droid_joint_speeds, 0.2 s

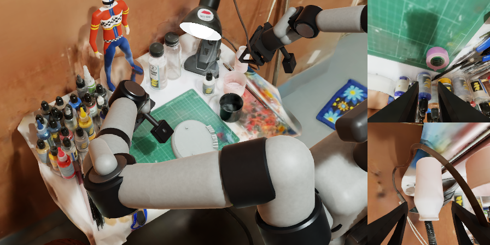R joints -50 54 -68 -77 -116 -16 12, 522 -280 75, 57 30 -77, -46 89 0, 57. L joints -58 37 -70 -86 -53 -18 -59, 516 128 81, 31 10 -94, -33 94 -1, 25. Camera -152 451 1105, 46 -35 -81, -60 -80 0

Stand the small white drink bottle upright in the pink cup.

[0.03, -0.08, 0.03, 0.09, -0.04, 0.00, 0.01, 0.35, 0.00, 0.00, 0.00, 0.00, 0.00, 0.00, 0.00, 0.71]
